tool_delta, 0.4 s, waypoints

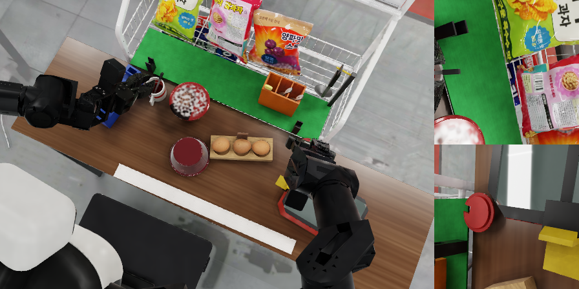R 263 1121 272, 17 89 43, -93 0 36, 76. L -190 1113 461, 48 64 59, 78 0 -63, 15. Camera 1249, 0 97 24, 100 0 0

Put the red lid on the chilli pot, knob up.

R515491517499504497501 L500500500500500500501
